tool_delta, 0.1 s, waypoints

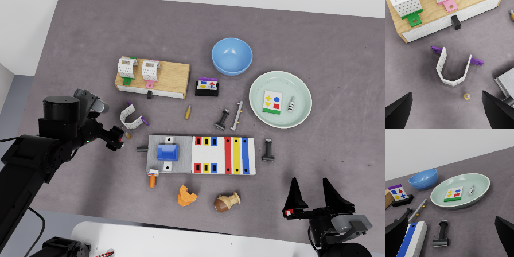R 294 636 64, -8 14 99, 95 30 3, 93. L -225 637 226, 25 81 54, 87 6 -50, 72. Camera 763, 0 95 31, 100 0 0

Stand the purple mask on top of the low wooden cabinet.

L507504522495480510498
